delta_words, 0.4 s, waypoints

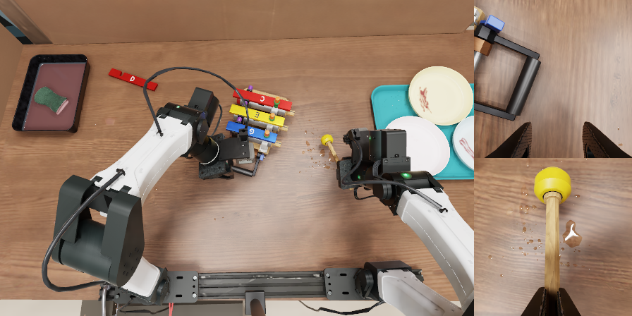R 249 711 220, -17 89 43, 98 11 17, 9. L -37 700 208, 43 89 -15, 5 -19 -98, 35. Camera 795, -2 95 32, 100 3 0

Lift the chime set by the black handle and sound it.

R right 33 down 4 away 20 tipnear 1 cw 8 tipright 7 close 9 L right 7 down 13 near 2 tipaway 12 cw 8 tipleft 10 close 1
